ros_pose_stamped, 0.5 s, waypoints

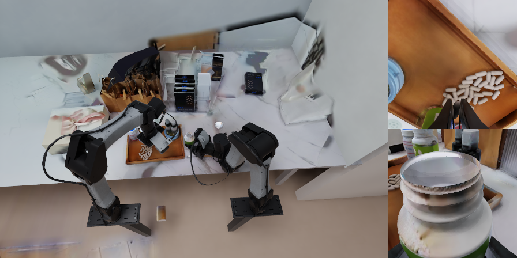R 300 -32 66, 53 81 -25, 83 -55 -1, 48. L 282 129 107, 1 -3 -100, -71 70 -3, 8. Camera -174 -28 923, 54 -3 -84, -6 -100 0
right_pose: {position: {x: 0.2998, y: -0.0320, z: 0.0661}, orientation: {x: -0.698, y: -0.371, z: -0.537, w: 0.294}}
right_gripper: {position: 0.0479}
left_pose: {position: {x: 0.2816, y: 0.1285, z: 0.1074}, orientation: {x: -0.387, y: 0.922, z: -0.017, w: 0.001}}
left_gripper: {position: 0.0083}

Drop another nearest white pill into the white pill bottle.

right_pose: {position: {x: 0.3000, y: -0.0329, z: 0.0665}, orientation: {x: -0.698, y: -0.371, z: -0.537, w: 0.293}}
right_gripper: {position: 0.0375}
left_pose: {position: {x: 0.2972, y: 0.0093, z: 0.1707}, orientation: {x: -0.745, y: 0.662, z: -0.022, w: -0.083}}
left_gripper: {position: 0.0042}
